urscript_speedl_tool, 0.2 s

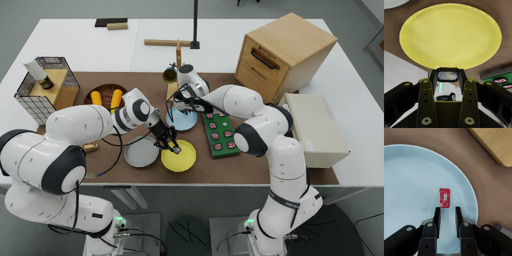R -9 1008 752, 1 100 2, 76 -2 65, 23. L -76 945 482, 54 75 -38, 57 1 82, 37. Camera 1037, 1 85 53, 100 -2 0

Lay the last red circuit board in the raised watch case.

speedl(in_tool([0.001, -0.004, 0.002, 0.02, -0.03, 0.00]), a=5) # right
rq_move(188) # right
speedl(in_tool([0.065, 0.025, -0.106, -0.47, 0.00, -0.54]), a=5) # left
rq_move(255) # left
